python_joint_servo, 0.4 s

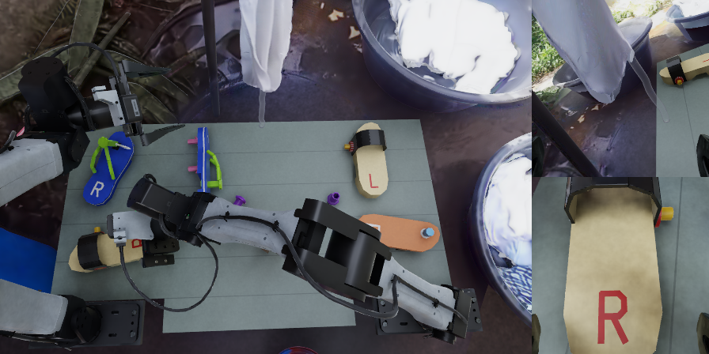R joints 68 145 104 -11 -22 -24, 167 250 137, -13 68 -72, 98 18 0, 97. L joints -4 100 50 30 69 47, 386 153 339, 27 -96 -12, -86 -19 -48, 97. Camera 55 3 883, 31 -3 -95, -3 -100 2
right.servo_j([1.191, 2.523, 1.822, -0.190, -0.386, -0.424])
right.gripper.move(0.097)
left.servo_j([-0.062, 1.753, 0.881, 0.527, 1.210, 0.826])
left.gripper.move(0.097)

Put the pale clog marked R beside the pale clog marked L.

right.servo_j([1.216, 2.599, 1.911, -0.186, -0.371, -0.405])
right.gripper.move(0.098)
left.gripper.move(0.098)
